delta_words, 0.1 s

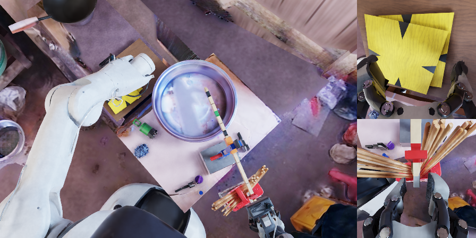R 246 966 -64, -26 74 62, 91 -2 41, 36. L -229 1151 409, -37 93 9, 65 19 74, 115. Camera 1176, 0 97 23, 100 0 0

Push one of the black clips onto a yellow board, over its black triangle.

R tipaway 0 open 1 L right 2 down 8 near 2 tipaway 0 open 1
